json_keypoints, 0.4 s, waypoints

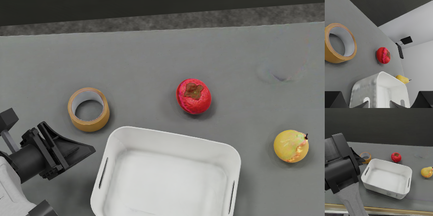R 357 -79 119, 26 -91 -33, -33 -41 85, 37. Camera -12 -54 968, 41 -22 -89, -48 -88 0
{"arm": {"points": [326.7, 29.4, 159.5, 366.8, -67.8, 95.0, 348.1, -91.1, 143.7]}}

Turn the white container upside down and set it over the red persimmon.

{"arm": {"points": [313.2, 16.7, 137.2, 353.1, -80.1, 71.7, 334.4, -103.9, 121.4]}}
